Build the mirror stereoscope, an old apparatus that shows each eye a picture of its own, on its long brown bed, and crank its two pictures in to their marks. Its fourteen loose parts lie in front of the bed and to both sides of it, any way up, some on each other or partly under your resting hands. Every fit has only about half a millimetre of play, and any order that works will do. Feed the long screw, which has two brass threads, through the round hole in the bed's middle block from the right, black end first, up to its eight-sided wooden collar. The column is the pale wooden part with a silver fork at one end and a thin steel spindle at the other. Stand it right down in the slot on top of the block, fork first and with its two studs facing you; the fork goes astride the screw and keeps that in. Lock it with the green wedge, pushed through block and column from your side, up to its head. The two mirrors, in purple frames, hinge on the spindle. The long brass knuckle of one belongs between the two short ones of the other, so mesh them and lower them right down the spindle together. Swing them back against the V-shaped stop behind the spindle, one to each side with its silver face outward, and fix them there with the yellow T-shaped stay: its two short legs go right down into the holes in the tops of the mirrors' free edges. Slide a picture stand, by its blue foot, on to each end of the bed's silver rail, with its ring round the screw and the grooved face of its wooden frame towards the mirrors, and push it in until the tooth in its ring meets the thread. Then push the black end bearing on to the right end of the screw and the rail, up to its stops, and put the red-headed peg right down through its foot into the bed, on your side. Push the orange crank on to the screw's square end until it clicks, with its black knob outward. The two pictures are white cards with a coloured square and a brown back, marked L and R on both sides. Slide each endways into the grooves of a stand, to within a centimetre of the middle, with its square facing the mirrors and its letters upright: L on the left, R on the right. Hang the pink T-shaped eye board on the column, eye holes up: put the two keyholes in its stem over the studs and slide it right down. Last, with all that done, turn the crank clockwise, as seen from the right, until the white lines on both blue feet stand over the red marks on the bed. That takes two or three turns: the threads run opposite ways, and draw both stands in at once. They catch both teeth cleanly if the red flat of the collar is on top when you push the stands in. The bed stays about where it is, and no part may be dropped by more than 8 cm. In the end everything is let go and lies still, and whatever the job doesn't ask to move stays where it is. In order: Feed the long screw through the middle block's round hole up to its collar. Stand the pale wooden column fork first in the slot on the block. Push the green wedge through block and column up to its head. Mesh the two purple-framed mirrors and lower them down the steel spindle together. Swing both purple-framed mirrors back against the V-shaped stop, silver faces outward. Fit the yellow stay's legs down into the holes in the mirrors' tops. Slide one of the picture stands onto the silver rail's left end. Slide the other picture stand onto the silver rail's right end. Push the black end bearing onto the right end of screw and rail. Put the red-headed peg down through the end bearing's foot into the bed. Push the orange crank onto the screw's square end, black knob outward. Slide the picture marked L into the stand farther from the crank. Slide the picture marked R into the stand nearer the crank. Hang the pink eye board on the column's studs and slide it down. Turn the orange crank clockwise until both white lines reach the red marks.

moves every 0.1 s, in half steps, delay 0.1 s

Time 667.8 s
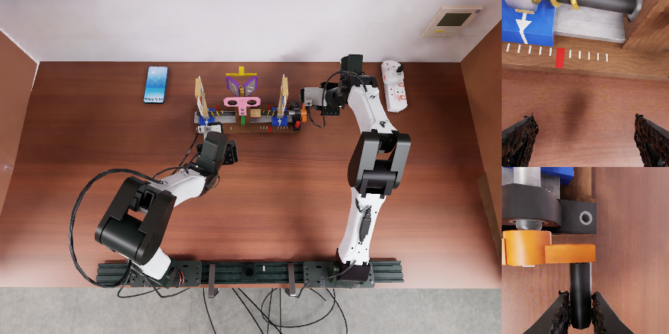C572 R554716377463587533498464593013 L477718341511571570598481503069

R514526471
R521518466
R517506461
R514490468508500498490
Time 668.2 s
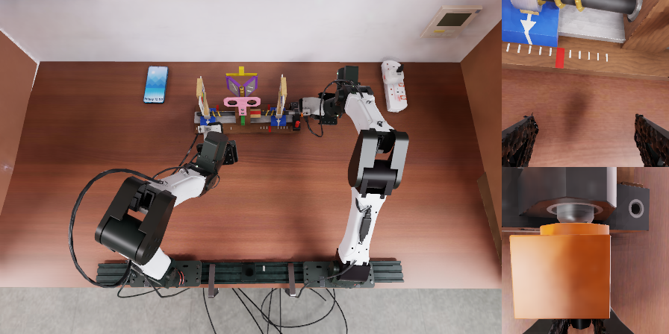C572 R554724372463588529497468595013 L477718341511571570598481503069

R513486463507502497490
R512482457
R512476457
R511470459
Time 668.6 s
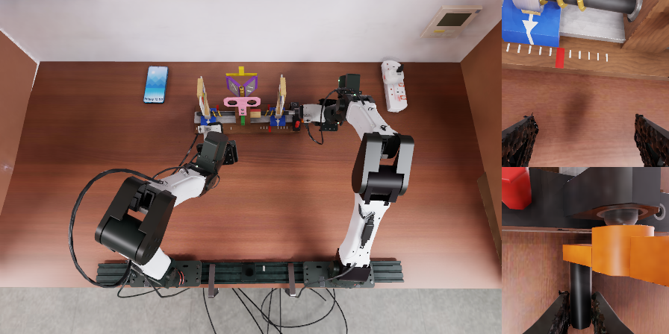C572 R554724367463587532497465594013 L477718341511571570598481503069

R511464459499502497490
R509460461497500498490
R509444479501500498490
R511430495507500497490
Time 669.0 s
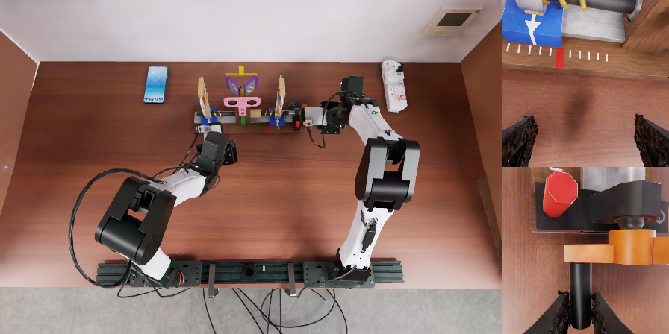C572 R555720363463587532498465594013 L477718341511571570598481503069

R504442501504500498490
R498454506501500498490
R492454516501498498490
R488452525
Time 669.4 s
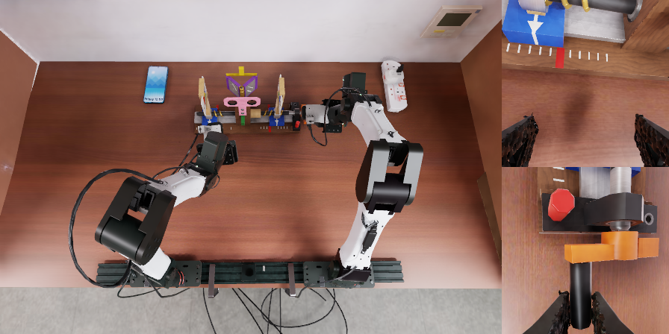C572 R555715362463588530498467594013 L477718341511571570598481503069

R490460537503500499490
R492468545
R493474550506502499490
R493478560511502498490
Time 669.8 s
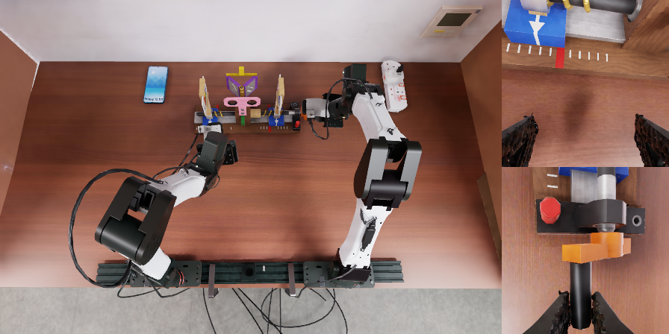C572 R555713363464590525497472596013 L477718341511571570598481503069

R494486570516502498490
R494496578518502498490
R495510576518502498490
R495522569517504497490
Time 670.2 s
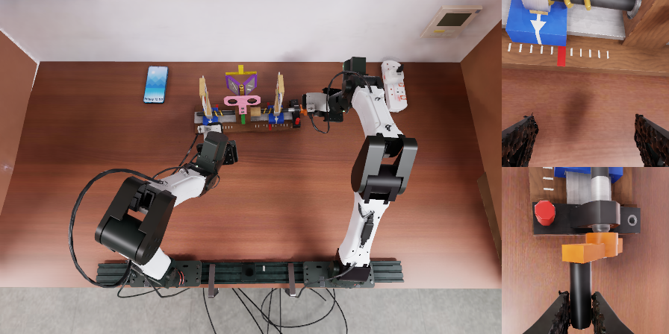C572 R554712368463590524496472596013 L477718341511571570598481503069

R495548547509506497490
R497572527502506497490
R502570516501508498490
R507566504499510497490
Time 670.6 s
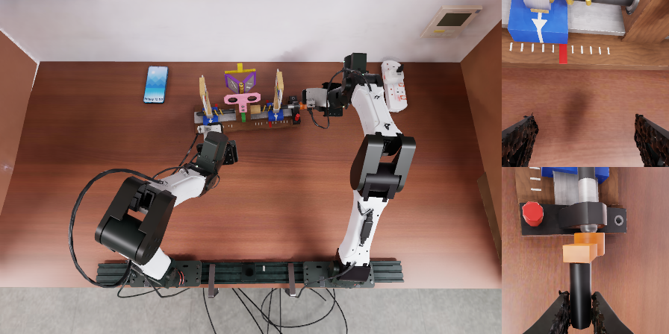C572 R554710374462587532494463593013 L477718341511571570598481503069

R513582480492512494490
R523592448480510494490
R522592428474508495490
R516596415470508494490
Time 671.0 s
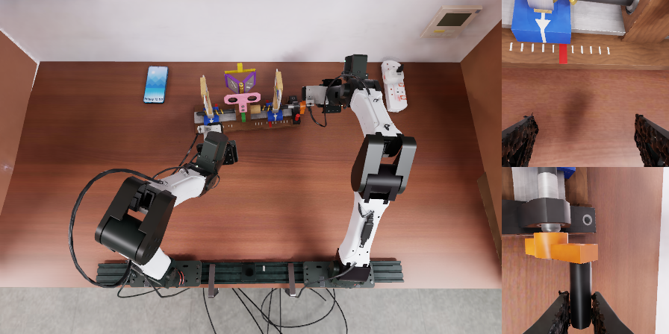C572 R554710379461581544495451587013 L477718341511571570598481503069

R515590406469506496490
R512590402467506495490
R512582410470506494490
R513560427476508493490
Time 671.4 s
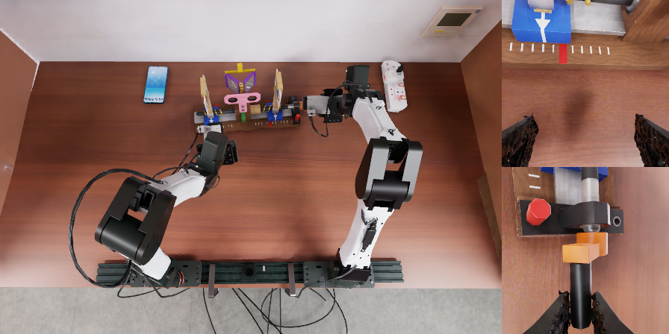C572 R554714370461583540495455589013 L477718341511571570598481503069

R510510439482508498490
R509490436482506498490
R509468453488506497490
R509448472494504498490
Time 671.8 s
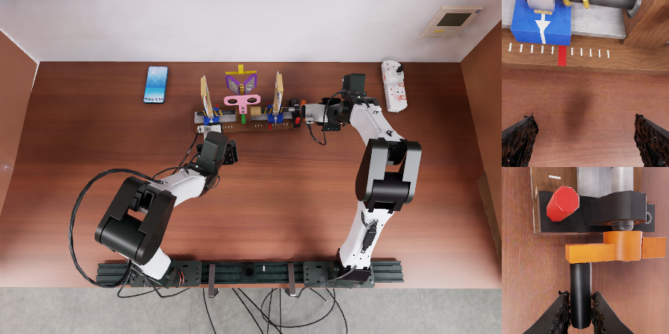C572 R555717365463586536496460592013 L477718341511571570598481503069

R502456487494502498490
R494464494491500499490
R490462508
R489464519
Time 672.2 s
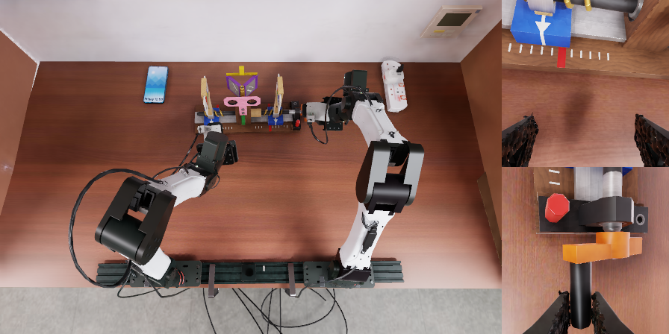C572 R555714363464588532497465594013 L477718341511571570598481503069

R488470528
R490468537
R492470538506502502490
R493472539509502501490
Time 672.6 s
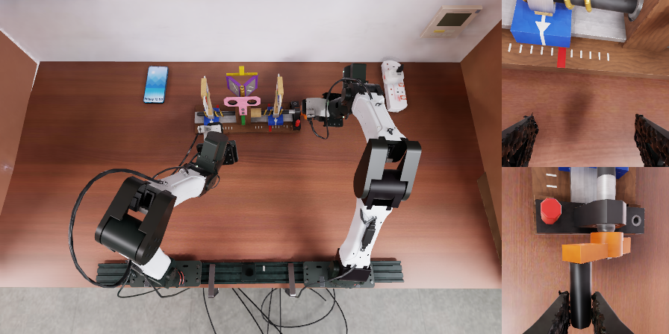C572 R555713364464590526497471596013 L477718341511571570598481503069

R494474542512502501490
R495476547514502500490
R494478544514502500490
R493486546513502499490
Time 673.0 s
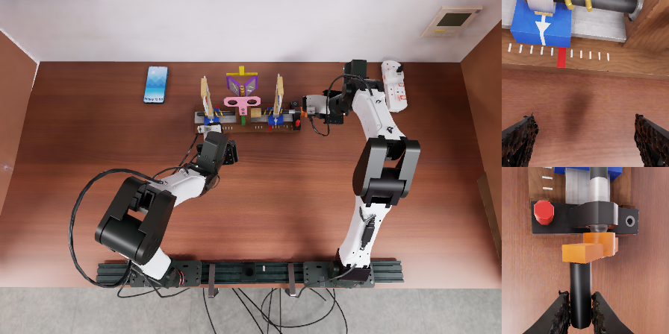C572 R555711366464590526497470595013 L477718341511571570598481503069

R495498540508502498490
R496504528
R495506518
R495506511
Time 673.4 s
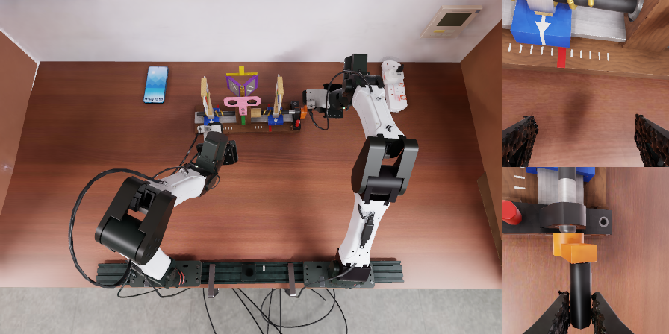C572 R555709371464588531496466594013 L477718341511571570598481503069

R496506509
R496506509
R494506508
R497506505
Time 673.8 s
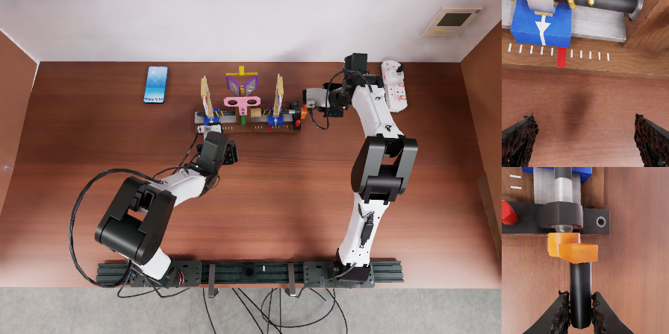C572 R555709372464588531497465594013 L477718341511571570598481503069

R496504502
R496504499
R497504498
R497504498
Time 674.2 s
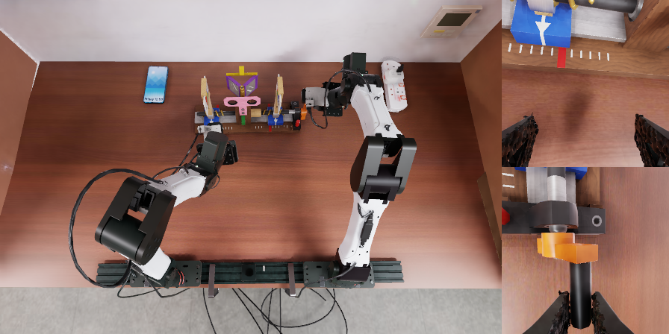C572 R554709373465588532497465594013 L477718341511571570598481503069

R498504496
R498504496
R498504496
R498504496
R498504496
R498504496
R498504496
R498504496
R498504496
R498504496
R498502496
R498504496
R498504496
R498506506
R499508516500500500490
R499516526503500499490
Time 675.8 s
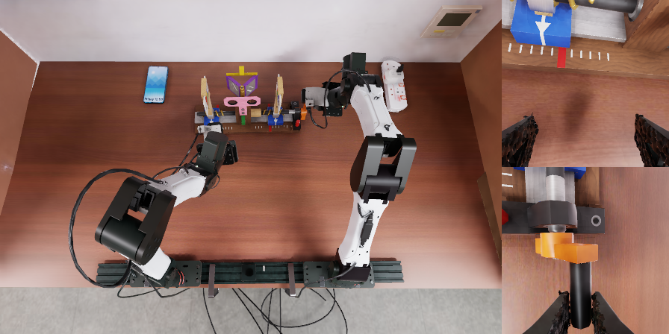C572 R554710373465588532498465594013 L477718341511571570598481503069

R501522532
R500540514497500501490
R501552498494500501490
R504532491497500501490
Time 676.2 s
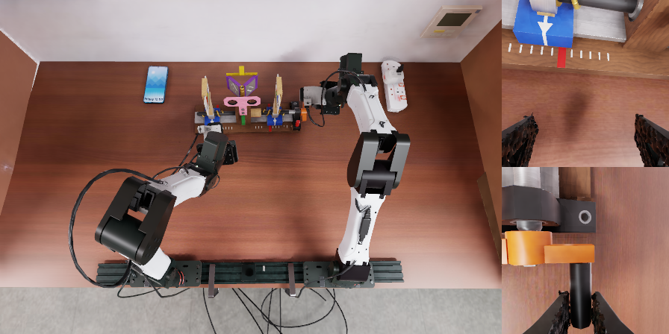C572 R554715378466588534497463593013 L477718341511571570598481503069

R509510487502500501490
R517496485
R524482489511502502490
R524478489512502501490
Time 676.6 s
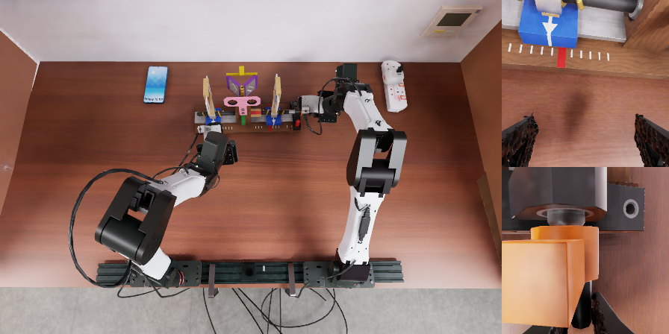C572 R554723374465589530498467595013 L477718341511571570598481503069

R524482478510500499490
R522480474508500498490
R522478467507500497490
R522472467
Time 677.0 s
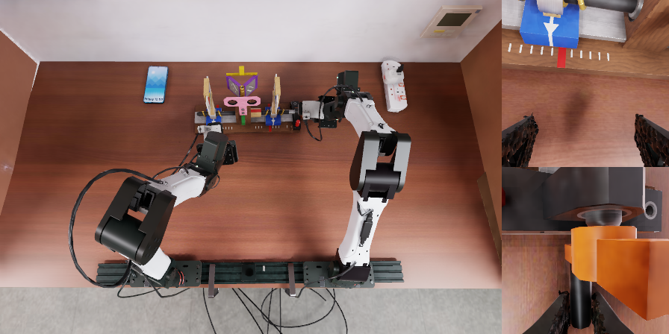C572 R554724370464587533498464593013 L477718341511571570598481503069

R520468463
R520462463503500499490
R519458460500500500490
R518452466
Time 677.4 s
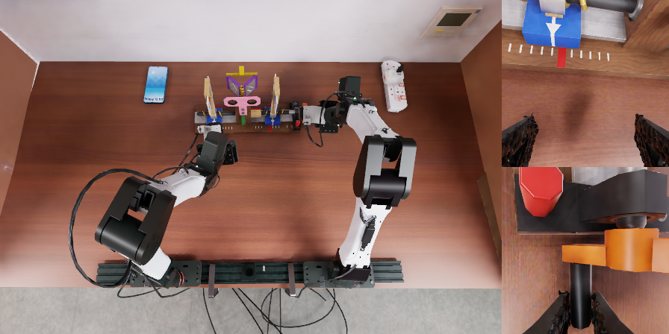C572 R554722365464587534498463593013 L477718341511571570598481503069

R516448472
R515432488504498498490
R515418503508498498490
R506430509506498499490
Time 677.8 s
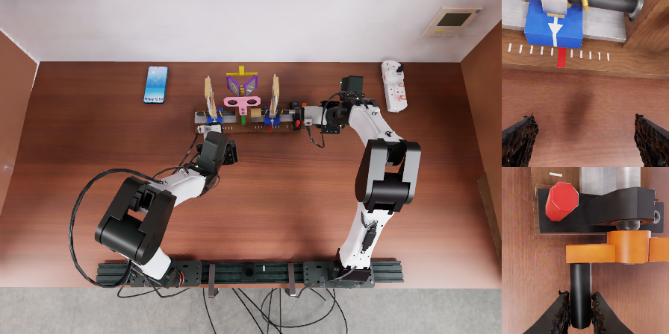C572 R555718363465587533499464593013 L477718341511571570598481503069

R498442513503496499490
R498442525
R496442535506498502490
R497446544508498503490
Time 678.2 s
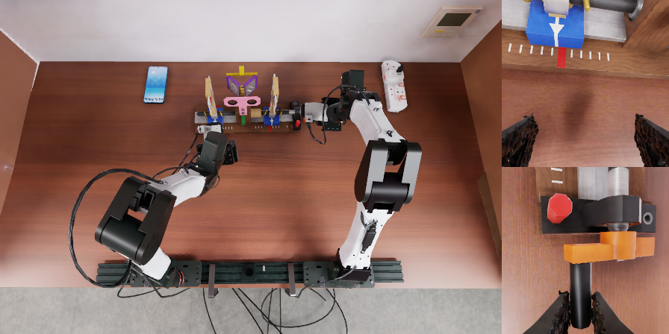C572 R555715363466589529498469595013 L477718341511571570598481503069

R497444551512498503490
R498442554518498502490
R498442557521498502490
R499440562523500501490
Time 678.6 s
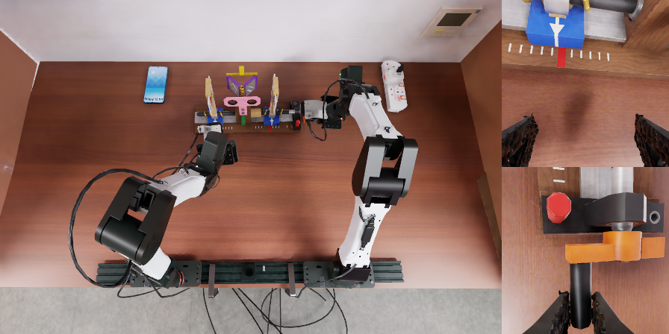C572 R555716363466591523498475597013 L477718341511571570598481503069

R498438564525500502490
R499434567527500503490
R498428571528500504490
R499422569528500504490
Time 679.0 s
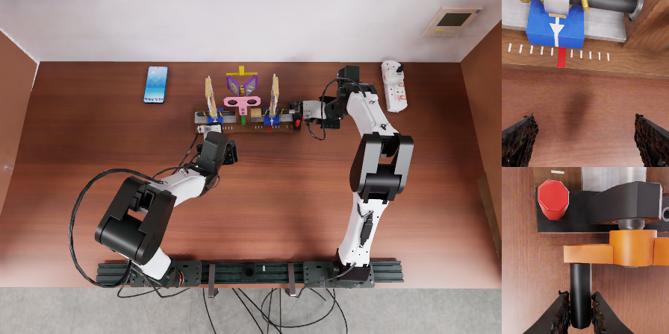C572 R555720364467592520497478597013 L477718341511571570598481503069

R499416567530500506490
R498410561530500506490
R499408559532500507490
R499408559532500507490
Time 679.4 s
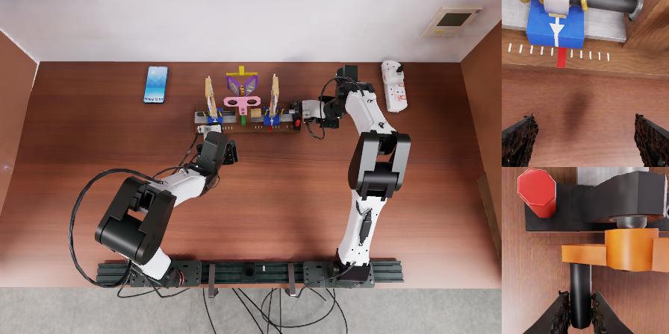C572 R555721365468593519497479598013 L477718341511571570598481503069

R499408559532500507490
R497410558530500506490
R497410558530500506490
R497410558532500507490
R497410558532500507490
R497410558532500507490
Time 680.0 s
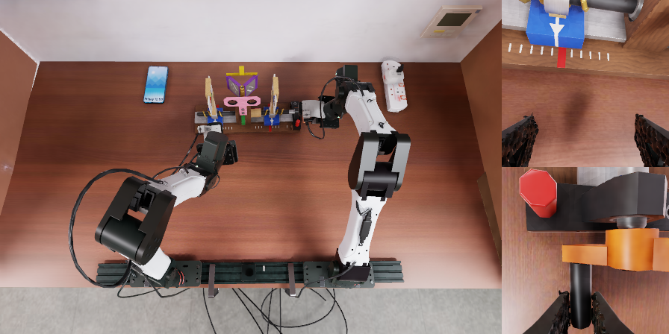C572 R555721365468593519496479598013 L477718341511571570598481503069

R497438544523500506490
R498464528514498504490
R497490515506496502490
R499496512504496501490
R500510522
R499524531503496499490
R499536526
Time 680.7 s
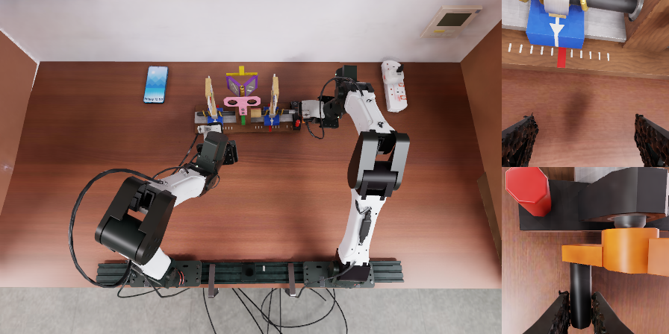C572 R555723366468593519496478598013 L477718341511571570598481503069

R499542512498498499490
R499538497
R502548489494498498490
R504556483492498497490
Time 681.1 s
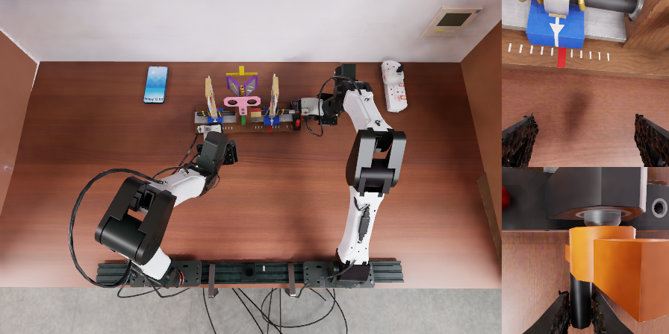C572 R554724370467592523496475597013 L477718341511571570598481503069

R505562474488498497490
R506568466485498497490
R506568466483498496490
R505564467484500494490
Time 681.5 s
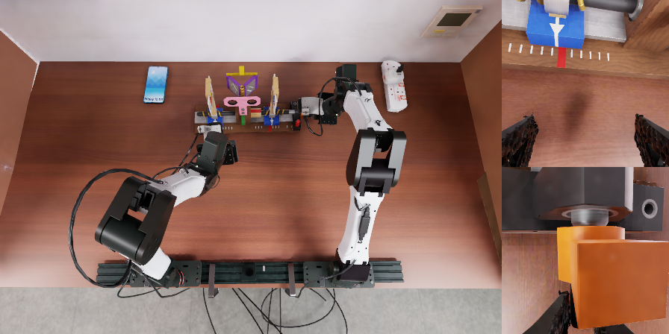C572 R554724371466591525497473596013 L477718341511571570598481503069

R503558473487502494490
R507564468486502493490
R507568461486502493490
R508570460484502492490
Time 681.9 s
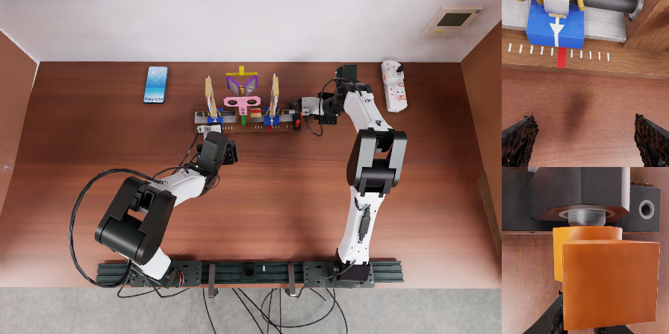C572 R554724372465590526497471596013 L477718341511571570598481503069

R508570460481500492490
R507568461481500492490
R507568461481500492490
R507568461481500492490
R507568461481500492490
R507568461481500492490
R507570461479500491490
R507568461479500491490
R503536473491502499490
R499502487500504507490
